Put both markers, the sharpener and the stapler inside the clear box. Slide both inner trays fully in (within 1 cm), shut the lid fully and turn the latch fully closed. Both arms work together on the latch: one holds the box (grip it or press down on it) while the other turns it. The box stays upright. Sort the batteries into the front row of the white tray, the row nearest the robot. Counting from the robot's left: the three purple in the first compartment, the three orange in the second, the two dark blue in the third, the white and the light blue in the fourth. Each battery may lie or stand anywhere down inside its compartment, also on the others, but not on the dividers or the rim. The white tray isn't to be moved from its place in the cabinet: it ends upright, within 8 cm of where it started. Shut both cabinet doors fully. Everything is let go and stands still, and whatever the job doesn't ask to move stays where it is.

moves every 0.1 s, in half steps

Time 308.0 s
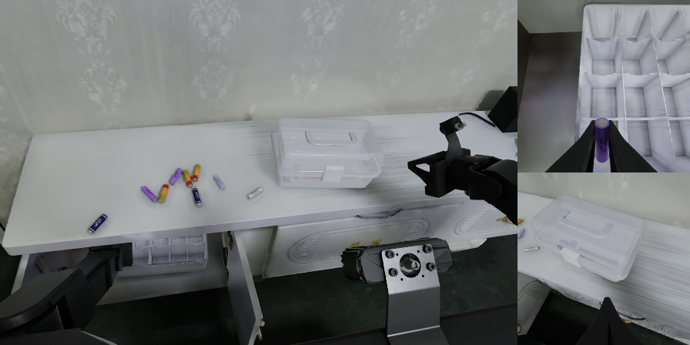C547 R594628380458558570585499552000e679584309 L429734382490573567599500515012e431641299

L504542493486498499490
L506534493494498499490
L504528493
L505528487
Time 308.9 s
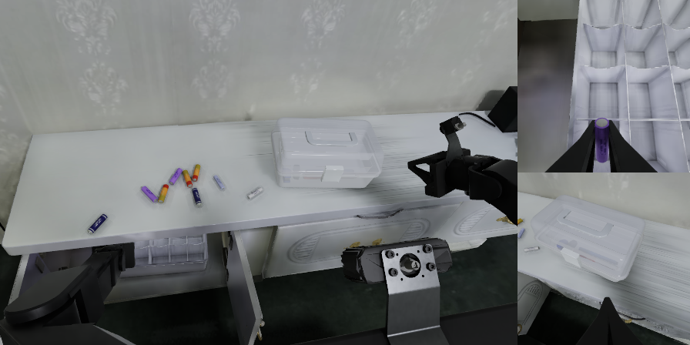C547 R594628380458558570585499552000e679584309 L430739383489575565599500516012e435643302

L507516485
L507514487
L506512491
L505504497
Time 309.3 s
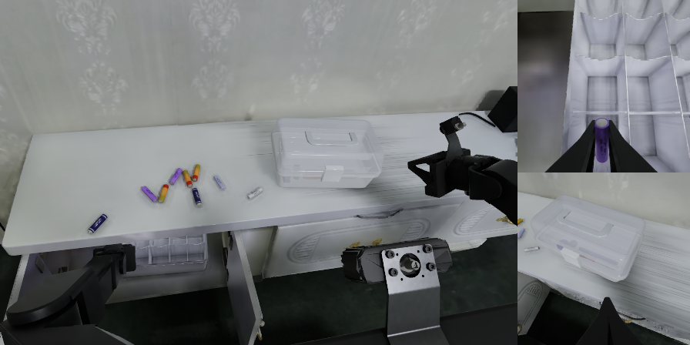C547 R594628380458558570585499552000e679584309 L430741381490576564599500516012e435644302

hold
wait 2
L500498500500500500514
L500498500500500500507
L500498498500500500506
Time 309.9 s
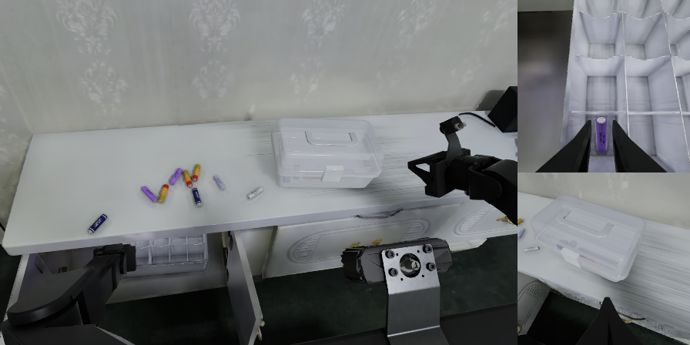C547 R594628380458558570585499552000e679584309 L431741381490576564599500516020e435644302

hold
hold
hold
hold
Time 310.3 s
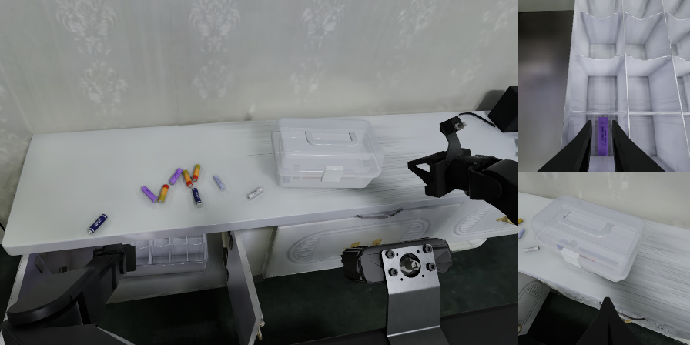C547 R594628380458558570585499552000e679584309 L430741381489576564599500516020e435644301

L502476502504502501500
L501450504510502502500
L502438490516502501500
L505442476516500501500
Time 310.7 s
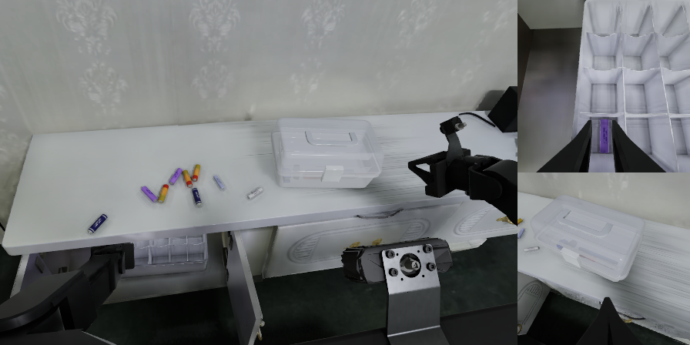C547 R594628380458558570586499552000e679584309 L430733380487571569599501517020e430641297

L521468449512500500500
L532488431511502498500
L538498406511502498500
L531496390512500500500
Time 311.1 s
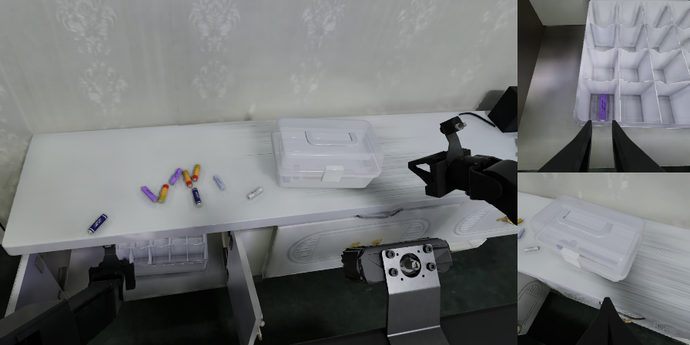C547 R594628380458558570586499552000e679584309 L434731365485565575598501519020e423641284

L530484386510498500500e471500402
L530472392509498498500e473494405
L531434419505496495500
L523404439501494496500
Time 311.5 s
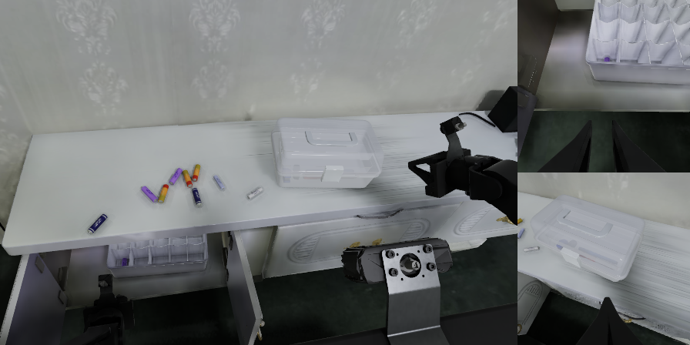C547 R594628380458558570586499552000e679584309 L437726343481564575597503523020e418638268

L519368477499494494500
L519358496495494493500
L527348510492494490500
L527330528490492490500e475430493
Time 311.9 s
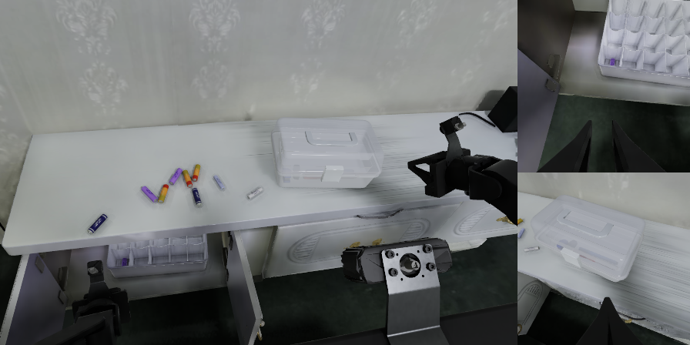C547 R594628380458558570585499552000e679584309 L438704336477574563595503531020e411624263

L532322541486490487500e481440514
L542330545480488486500
L548338565477486483508
L549348580475486481508
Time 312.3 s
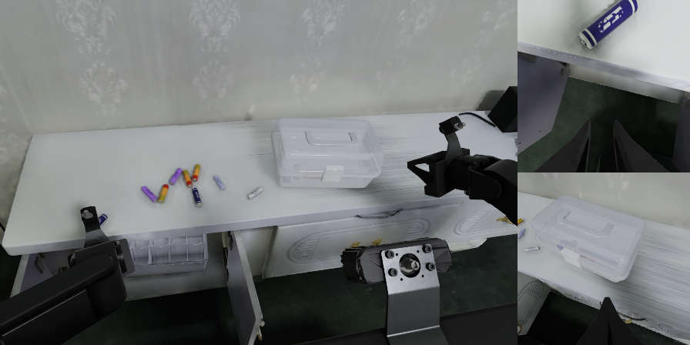C547 R594628380458558570585499552000e679584309 L444675341479589540590501545024e409613273

L553378609474484478505
L535398628473476480500
L513426644475468485500
L502442646477464485500
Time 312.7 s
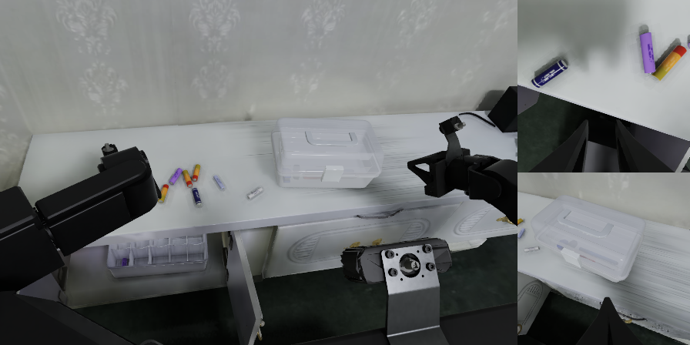C547 R594628380458558570585499552000e679584309 L454659362491598516583498556027e417601300

L496456626480466488500e564448605
L491460611484470490500
L491476584488476491500
L491486574493480494500
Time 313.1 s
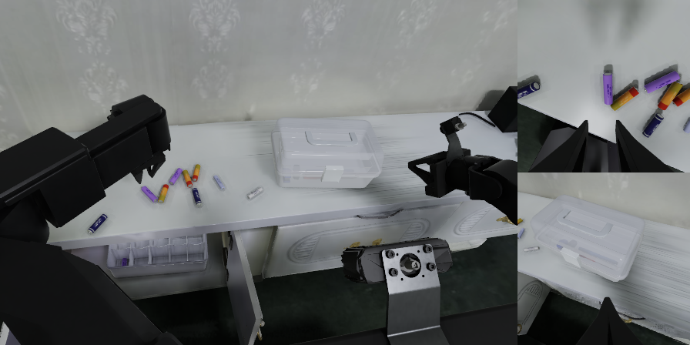C547 R594628380458558570586499552000e679584309 L457655380499600502573500568027e428595317

L491512543495486497500
L490524529500492500500e518494520
L491516513e507490507
L484496509501498506500
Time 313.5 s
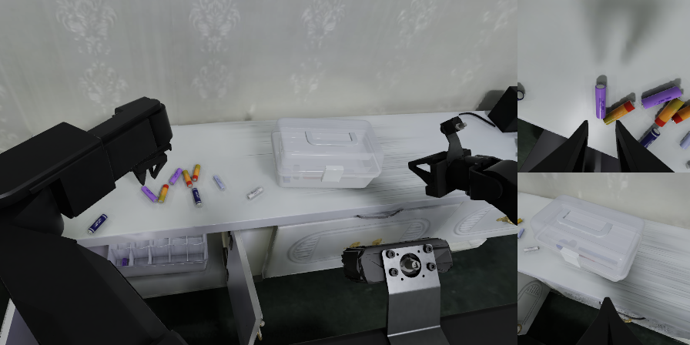C547 R595628380458558570586499552000e679584309 L456661383500600498570501571027e431595321

L493484513
L495482513
L497482514
L495482513
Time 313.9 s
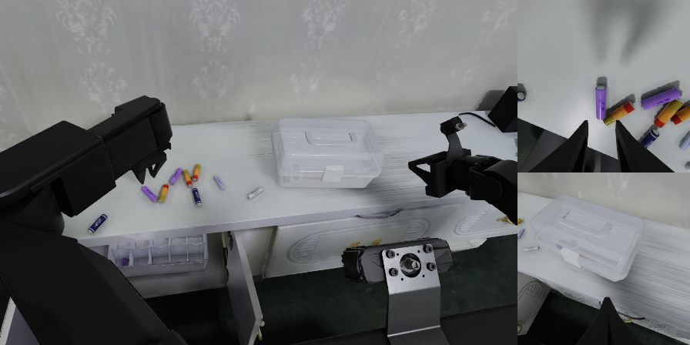C547 R595628380458558570586499552000e679584309 L456660384500600499570501571027e432595321

L496486509
L497494505
hold
hold
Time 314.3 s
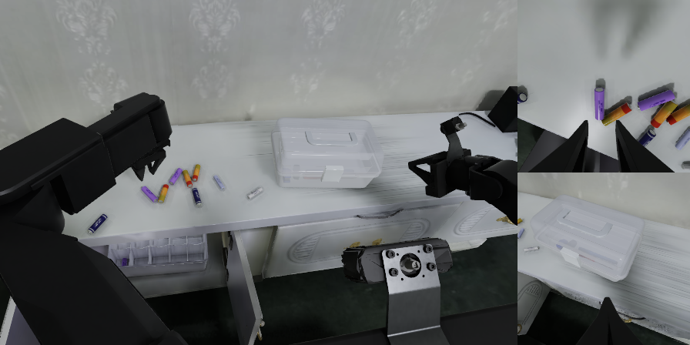C547 R595628380458558570586499552000e679584309 L456659385499600500570501572027e432594321

hold
hold
L498524500
L496550501
L497562495
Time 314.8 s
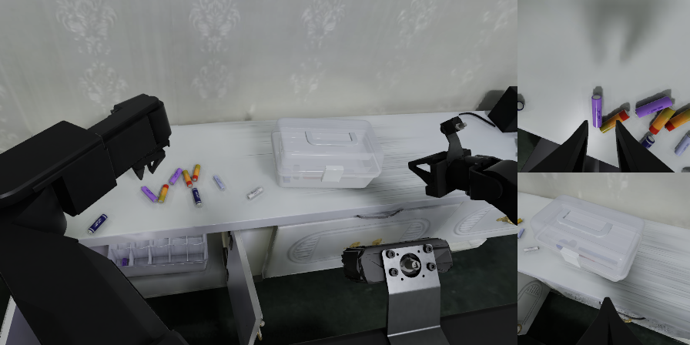C547 R595628380458558570586499552000e679584309 L455662386498600502570500571027e432596321

L498566487495500497500
L500540492
L501524496
L501524496
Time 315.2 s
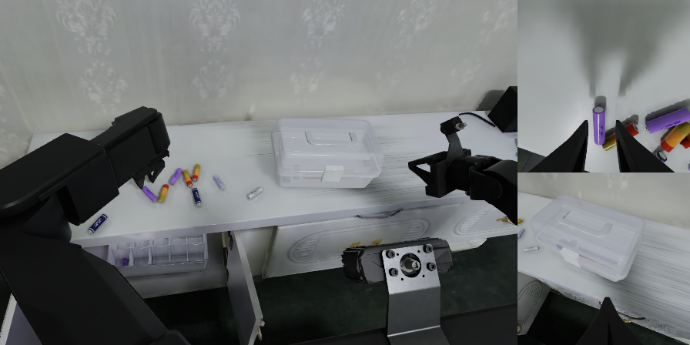C547 R595628380458558570586499552000e679584309 L454668386499600501570500571027e432601321

L503530495
L502536490
L502536490
L502526492
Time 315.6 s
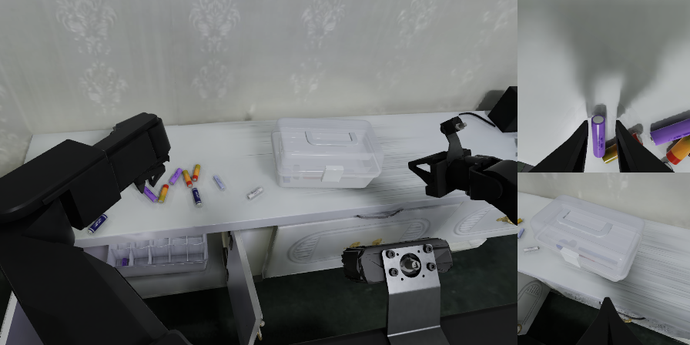C547 R595628380458558570586499552000e679584309 L454672386499600501570500571027e432603321

L504518493
L503512495
L503512495
L501512494
L503512495
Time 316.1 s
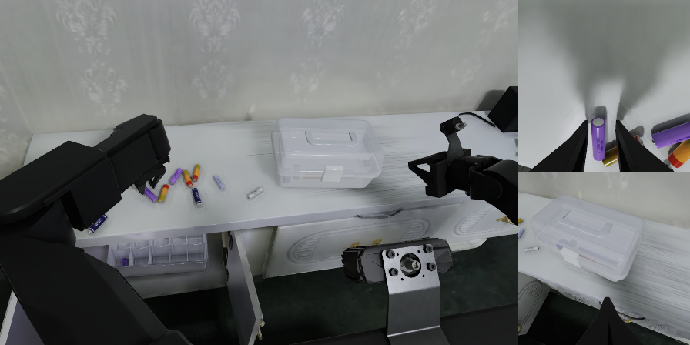C547 R595628380458558570586499552000e679584309 L454673386499600501570500571027e433604321

L501510494
L501504496
hold
hold
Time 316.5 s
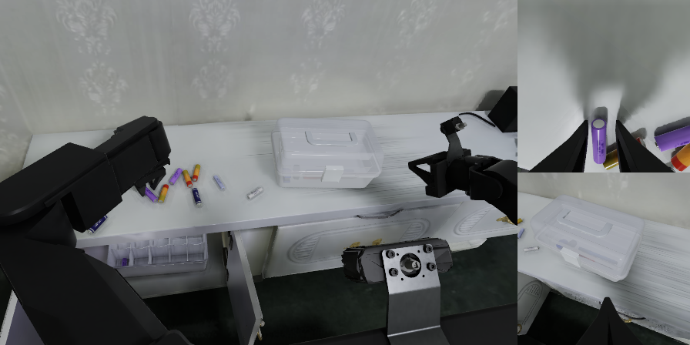C547 R595628380458558570586499552000e679584309 L455673385500600500570500571027e433604321

L500500498500500500473
L500500498500500500473
L500500498500500500487
L500500498500500500489
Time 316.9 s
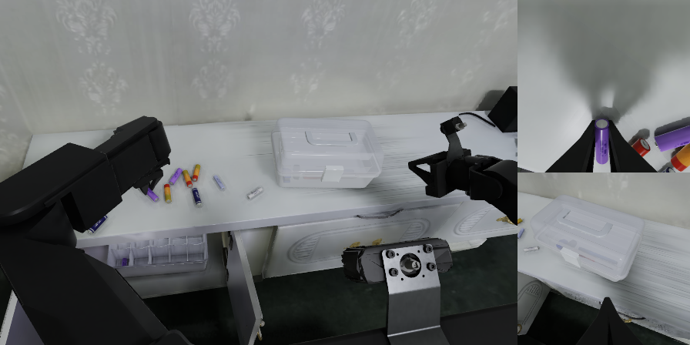C547 R594628380458558570586499552000e679584309 L455673385500600500570500571012e433604321

L500500498500500500489
L500500498500500500489
L498474498
L499448496
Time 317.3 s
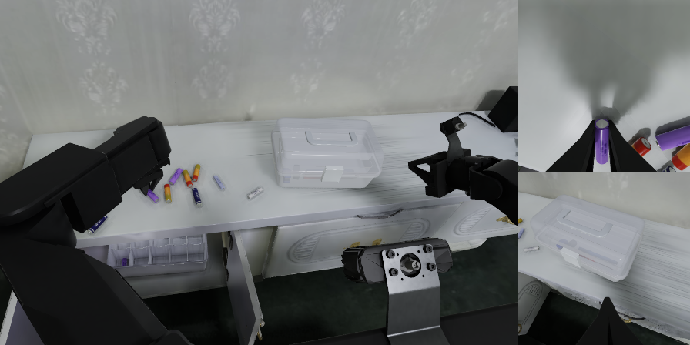C547 R594628380458558570586499552000e679584309 L455673384500600499570501572012e432604320

L496436481509508506490
L484430470520512512490
L480458437523516515490
L487476422525522515490
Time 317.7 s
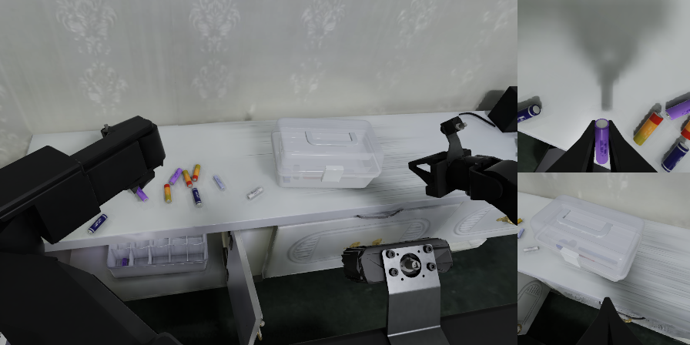C547 R595628380458558570586499552000e679584309 L450664377490599512574499567012e424601311

L493492394529528518490
L491502376532530523490
L493504376532532521490
L494506389533530519490
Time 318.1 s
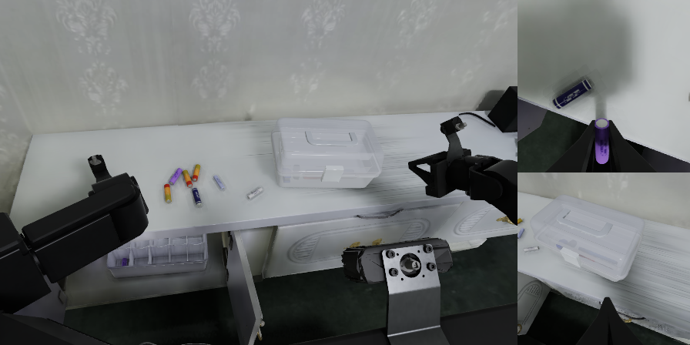C547 R595628380458558570586499552000e679584309 L445665357477589538585499553012e412607288

L494528409531526517490
L489546422531524517490
L483578441534520515490
L476594456534518515490
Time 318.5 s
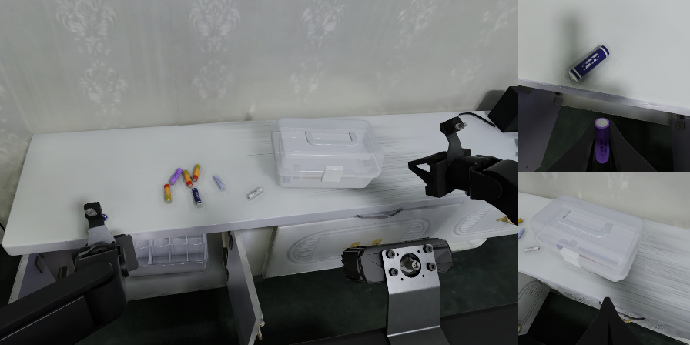C547 R594628380458558570586499552000e679584309 L444676345477571567593497536012e408615267

L471624472532514515490
L456638487535510517490e522578453
L453650499529506516490e535596470
L470660506524504511490
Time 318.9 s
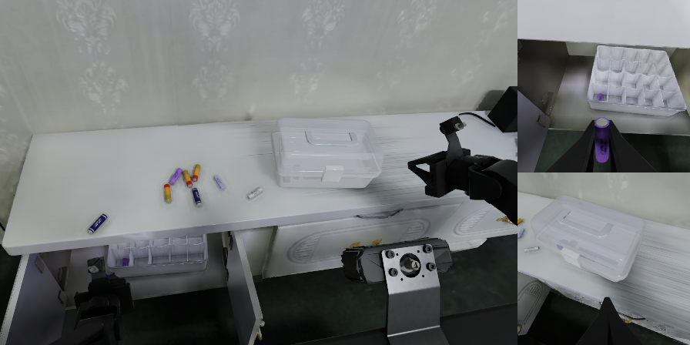C547 R594628380458558570585499552000e679584309 L441700343481547586597497523012e413630258

L468636536522504511490
L458622555514504509490
L452584584508502510490
L443548615502500511490
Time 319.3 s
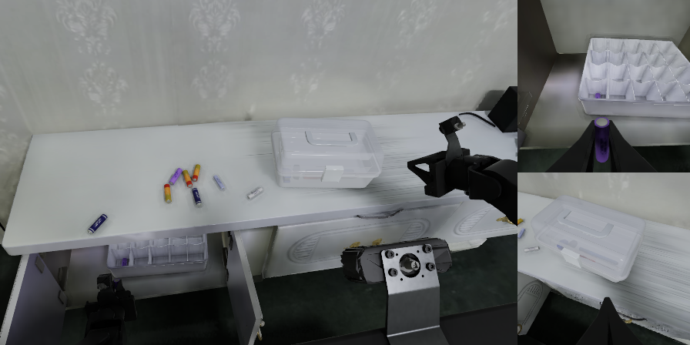C547 R594628380458558570585499552000e679584309 L438722354485539591598497517012e422645265

L447506636505500507490
L448496632501500506490e530514582
L460500604495500505490e527510567
L462496586496496501490
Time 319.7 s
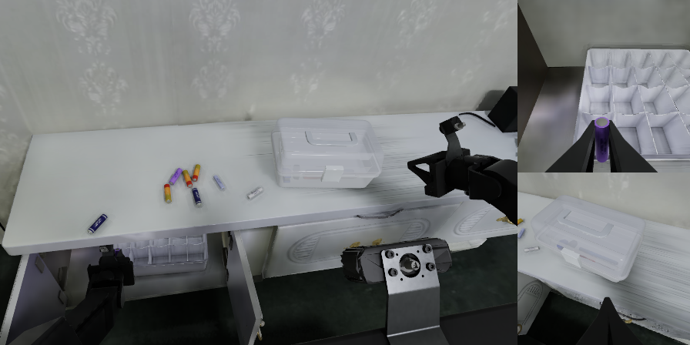C547 R594628380458558570585499552000e679584309 L432725375487541590599499515012e427649279

L469498561490498500490
L473504541482498500490
L485516521472498498490
L492522517466498497490
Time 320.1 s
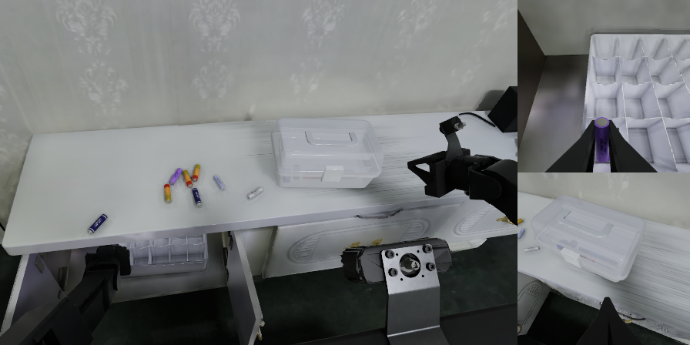C547 R594628380458558570585499552000e679584309 L429730379487557581599500515012e429647286

L496518520466500495490
L493516523468500495490
L492518519476500497490
L494522517482498498490
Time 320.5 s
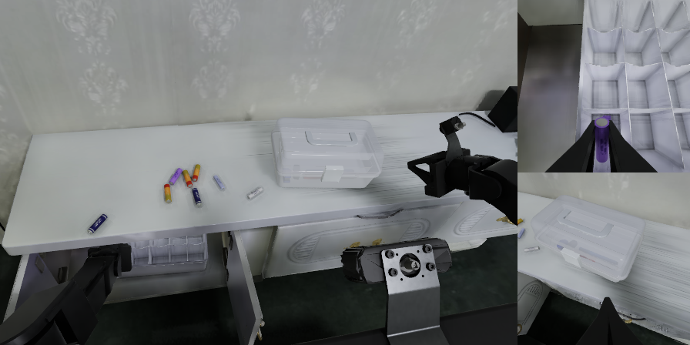C547 R594628380458558570585499552000e679584309 L429736380490574567599500515012e431646293

L496524511488498500490
L498518512
L496508511
L496504509
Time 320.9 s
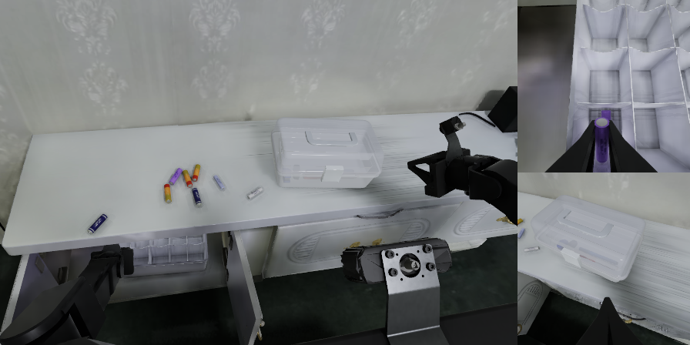C547 R594628380458558570585499552000e679584309 L430741379490576564599500515012e434648296

L498500510
L498498510
L500496508
L500496508
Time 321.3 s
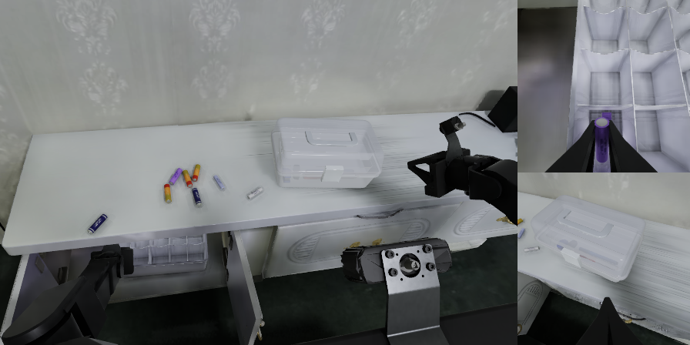C547 R594628380458558570585499552000e679584309 L429741380490576564599500515012e435648296

L500496508
L500496508
L501496506
L501496506
L501496504
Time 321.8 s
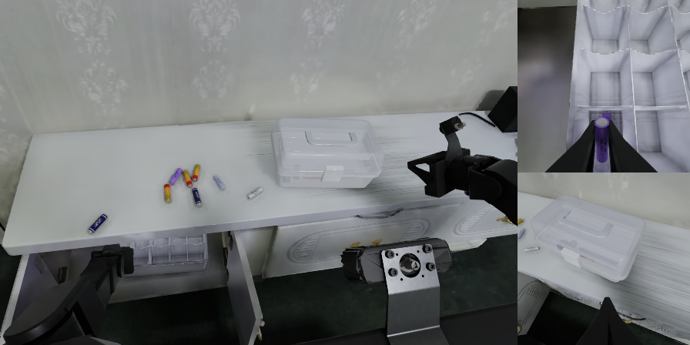C547 R594628380458558570585499552000e679584309 L429742380490576564599500515012e435648297

L501496504
L499496504
L499496504
L499496504
L499494504
L498496502
L500496502
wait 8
L498498500500500500514
L498498500498500500507
L500498500500500500506
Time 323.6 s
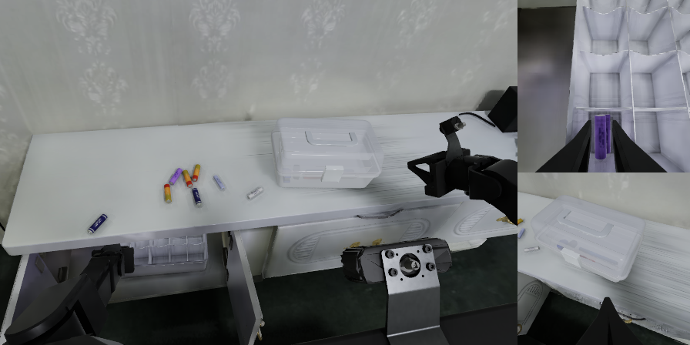C547 R594628380458558570585499552000e679584309 L429741380490577564599500515020e435648297

hold
hold
hold
hold
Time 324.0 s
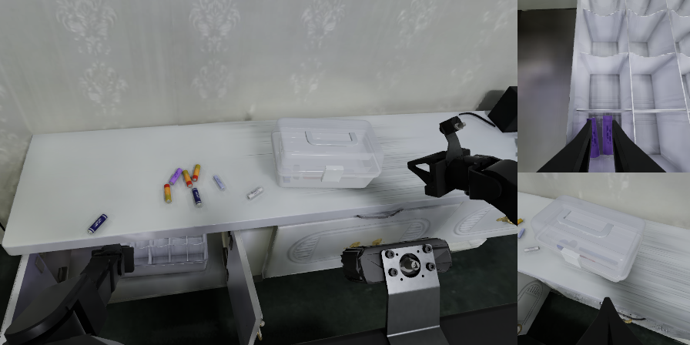C547 R594628380458558570585499552000e679584309 L429741381490576564599500515020e435648297

L500476500504500501500
L500450502510500502500
L507442487516502501500
L511450468516500501500
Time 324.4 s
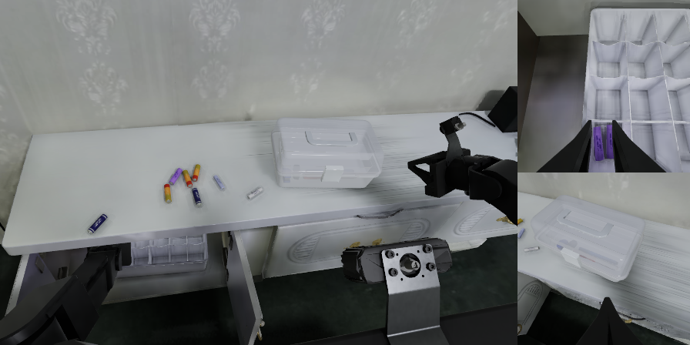C547 R594628380458558570585499552000e679584309 L428731382486570570598502518020e430645292

L529484430509502498500
L538502416507502497500
L536506393508500500500
L538504377511500498500
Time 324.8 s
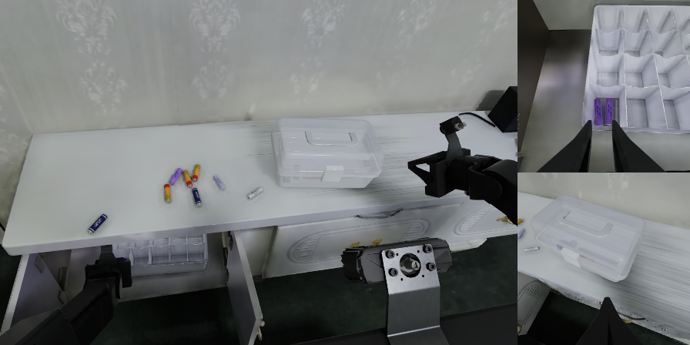C547 R594628380458558570586499552000e679584309 L431730366484564575598502519020e424645277

L539492371509502498500e476498389
L538478377505500497500e477490395
L533436409503502496500
L530406433499506496500
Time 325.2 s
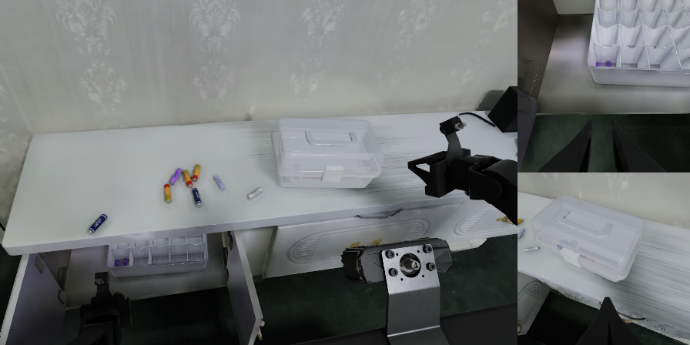C547 R594628380458558570585499552000e679584309 L436724343483563576598502520020e418641260

L521372468495506495500
L522360484491508494500
L533350499485512493500
L536340514483510494500
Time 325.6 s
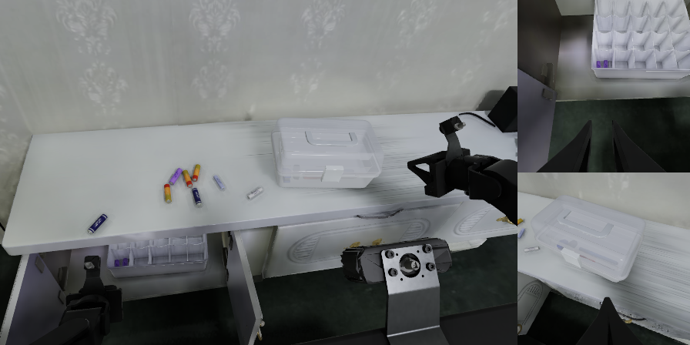C547 R594628380458558570585499552000e679584309 L437701338487574566598502517020e410624256

L546332536481512494508e480432508
L562344537473514492508e489458524
L565352559471514494505
L570360578469516494500
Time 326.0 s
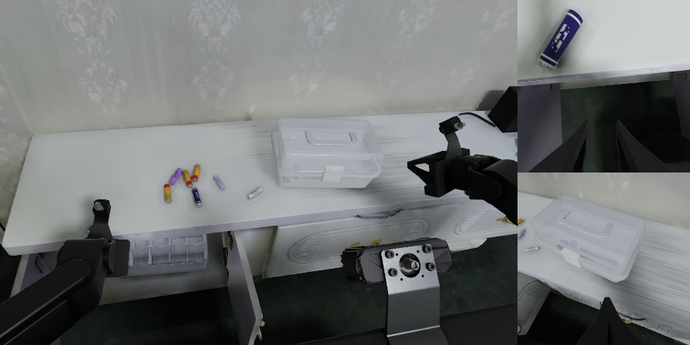C547 R594628380458558570585499552000e679584309 L446673344494590543599502510027e408614264

L570390606470516496500
L559418620467514499500
L540448633465510499500
L530458639469508502500
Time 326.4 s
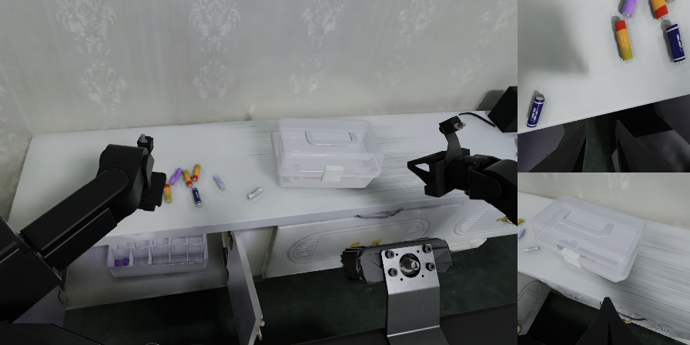C547 R594628380458558570585499552000e679584309 L460657365501598520600500496027e415612293

L518472618471504502500e554414634
L507472604476504505500
L498488579482500507500
L499508563483498505500e550454565
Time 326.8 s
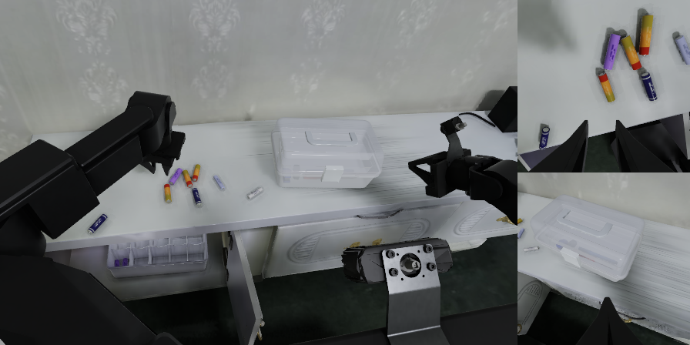C547 R595628380458558570586499552000e679584309 L465653383501600504599499490027e425599313

L501530535487498502500e534474542
L489536524497496505500
L493526507
L492514500
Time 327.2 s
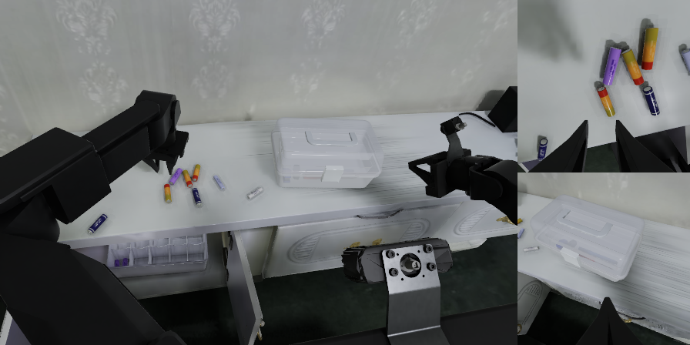C547 R595628380458558570586499552000e679584309 L465657387500600501600500491027e429597318

L496510497
L498510498
L498510498
L498510498
L498510498
L498508498
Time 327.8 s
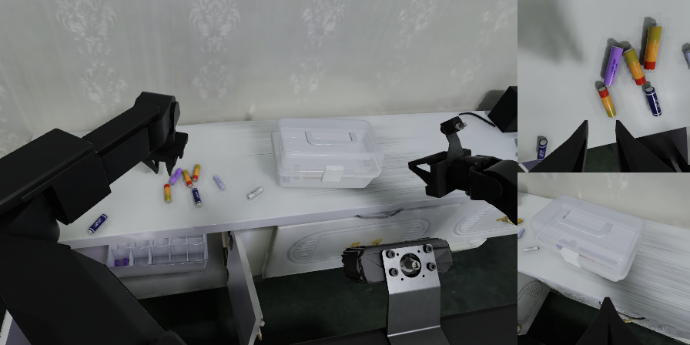C547 R595628380458558570586499552000e679584309 L465658387500600500600500491027e429597318

hold
hold
hold
L504514501500488500500
L504528499500474500500
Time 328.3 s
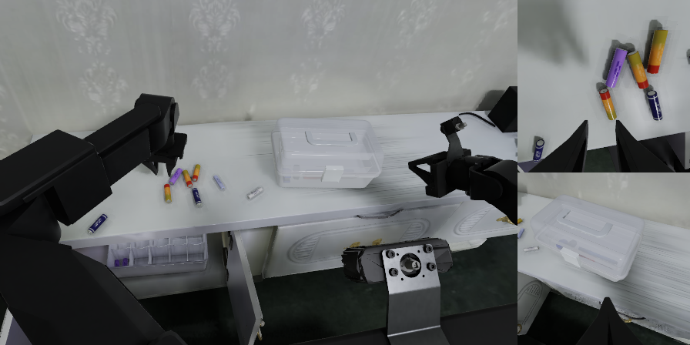C547 R595628380458558570586499552000e679584309 L465659387499600500600501498027e430598319

L509536496498474500500
L509532496500476498500e512492513
L508522500502478498500e512482513
L496510499501482506500
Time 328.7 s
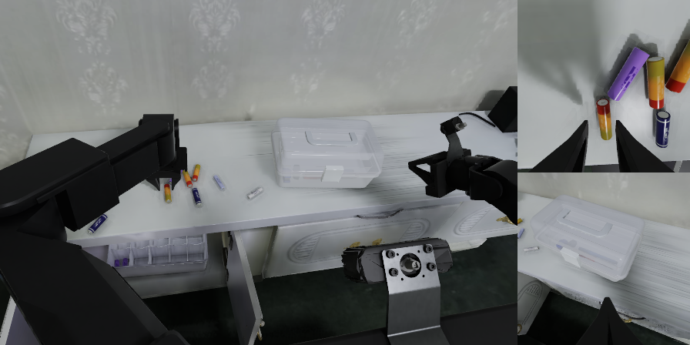C547 R595628380458558570586499552000e679584309 L466669385500600499599500517027e432600321

L505496507504484501500
L509500506502488498500
L509500504500494498500e508482510
L506504501e507478507
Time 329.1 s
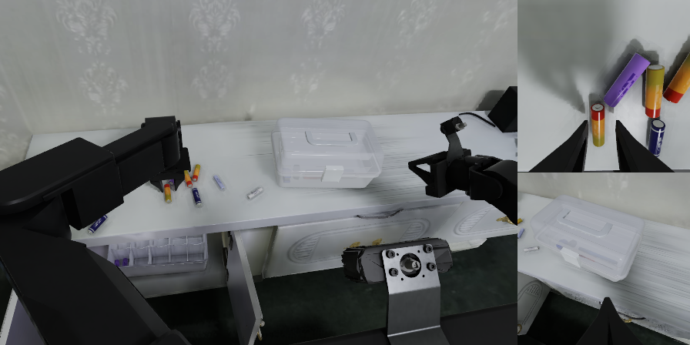C547 R595628380458558570586499552000e679584309 L467671385501600499597499524027e433600322

L495502503
L496494511
L498502508
L499510504
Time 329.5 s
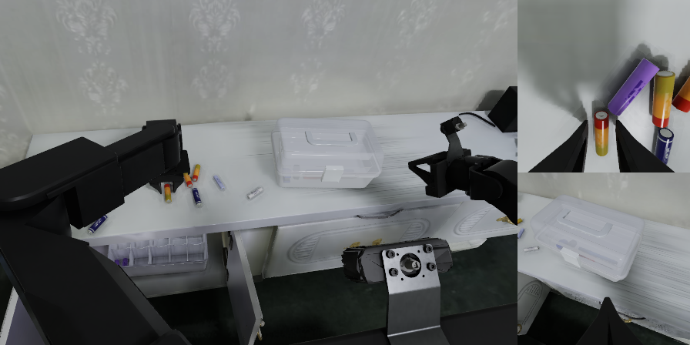C547 R595628380458558570586499552000e679584309 L466673386499600500597501524027e434600323

L502506502
L502504498e504492503
Le504488503
hold
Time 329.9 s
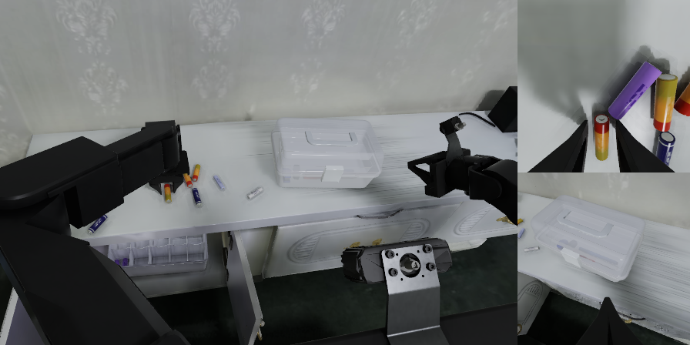C547 R594628380458558570585499552000e679584309 L466673386500600500597500524027e434599323

hold
hold
L500500498500500500473
L500500500500500500473
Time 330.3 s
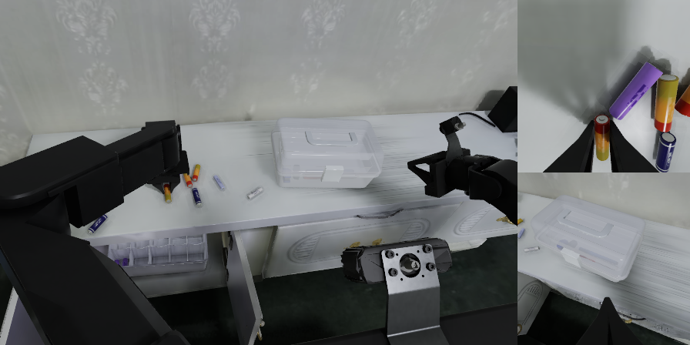C547 R594628380458558570585499552000e679584309 L466673386499600501597501524013e434599323

L500498498500500500486
L502494498500500498489
L502494498500500498488
L500494500500500500488
L500468498
L501444496
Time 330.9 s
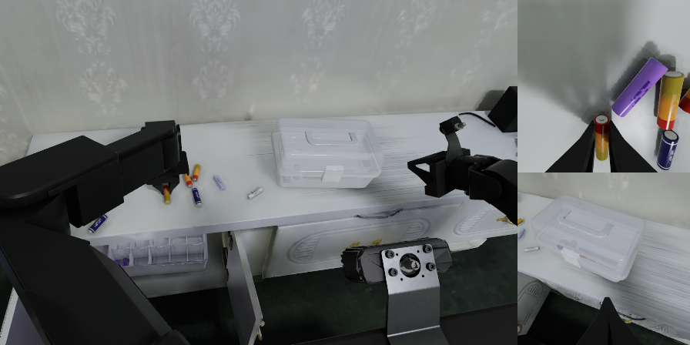C547 R594628380458558570585499552000e679584309 L466672385499600498597501525012e433598322

L497432483514502501490
L492430468524502503490
L487458432528504504490
L492474419534508505490
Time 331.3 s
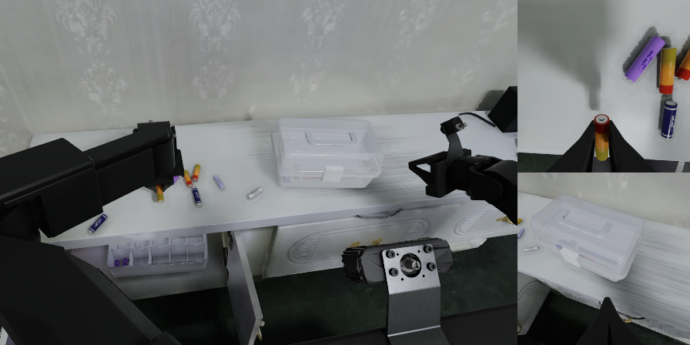C547 R595628380458558570586499552000e679584309 L463664379494599515596502527012e426595314

L498484391540510504490
L496500371542510506490
L498510369540510506490
L500510388540510504490
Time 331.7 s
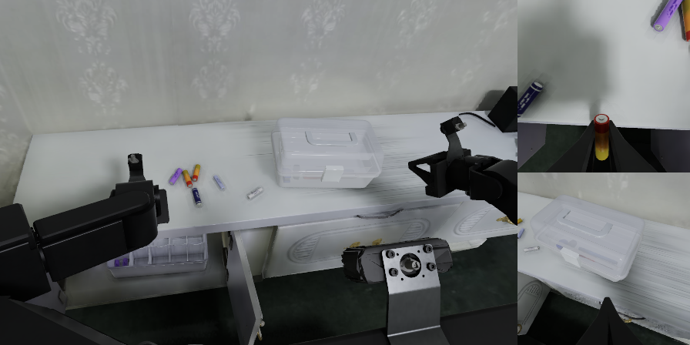C547 R594628380458558570586499552000e679584309 L458665358487589545597502525012e413602293

L500534410538510504490
L489552426540506506490
L482584447538502506490
L477604463538502506490
